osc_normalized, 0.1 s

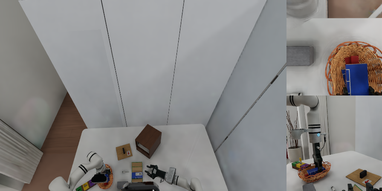R 291 -47 139, 42 88 -21, 90 -43 0, 29. L 300 279 50, 0 0 -100, -3 100 0, 42. Camera -48 -35 1271, 69 -1 -72, -4 -100 -3

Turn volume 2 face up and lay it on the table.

[-0.036, -0.016, 0.048, 0.054, 0.064, 0.053, -0.95, 0.001, 0.000, 0.028, 0.003, -0.001, 0.000, 0.04]
